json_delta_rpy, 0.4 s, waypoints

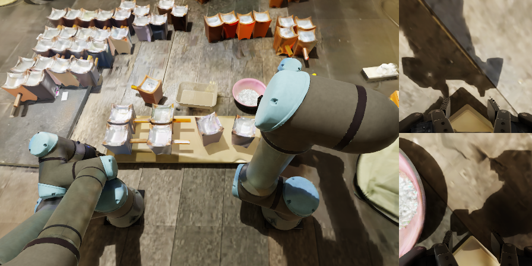R 402 -292 39, -3 2 -100, -71 -70 0, 55. L 183 406 35, 23 -23 -95, 71 71 0, 55. Camera -185 -5 937, 49 2 -87, 2 -100 -1

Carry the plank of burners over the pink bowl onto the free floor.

{"right": {"position": {"x": -4.6, "y": 5.6, "z": 0.6}}, "left": {"position": {"x": 3.4, "y": -5.6, "z": 0.3}, "rotation": {"roll": 0.1, "pitch": 0.0, "yaw": -0.1}}}
